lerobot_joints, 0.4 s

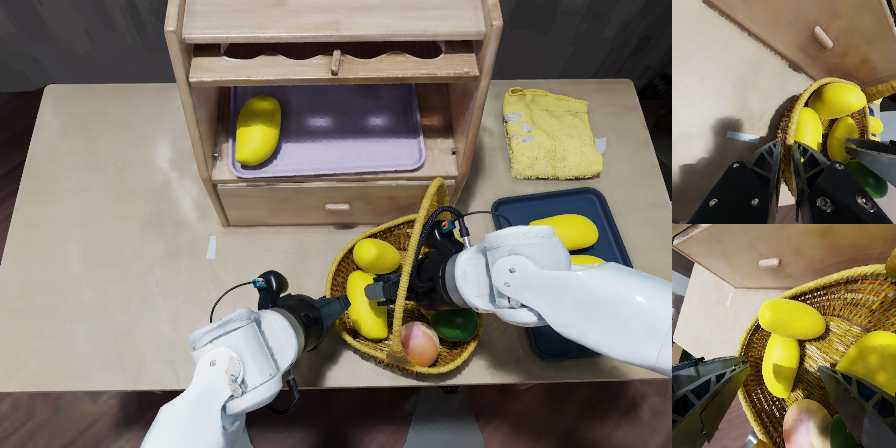R joints -7 -29 -20 -111 128 29 -21, 380 -96 103, 19 52 -84, 28 -84 -46, 80. L joints 96 -78 -65 -121 -94 36 68, 359 -1 78, 45 -42 -79, 24 -80 56, 11. Camera 149 1 870, 41 -1 -91, -1 -100 1
{"right_j1.pos": -6.9, "right_j2.pos": -29.4, "right_j3.pos": -20.0, "right_j4.pos": -111.0, "right_j5.pos": 127.8, "right_j6.pos": 29.5, "right_j7.pos": -20.5, "right_grip.pos": 98, "left_j1.pos": 96.2, "left_j2.pos": -78.4, "left_j3.pos": -64.6, "left_j4.pos": -120.7, "left_j5.pos": -93.9, "left_j6.pos": 36.0, "left_j7.pos": 68.5, "left_grip.pos": 13}

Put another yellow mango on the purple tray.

{"right_j1.pos": -7.6, "right_j2.pos": -30.8, "right_j3.pos": -20.1, "right_j4.pos": -110.1, "right_j5.pos": 128.3, "right_j6.pos": 28.7, "right_j7.pos": -20.5, "right_grip.pos": 98, "left_j1.pos": 96.2, "left_j2.pos": -78.4, "left_j3.pos": -64.6, "left_j4.pos": -120.7, "left_j5.pos": -93.9, "left_j6.pos": 36.0, "left_j7.pos": 68.5, "left_grip.pos": 0}
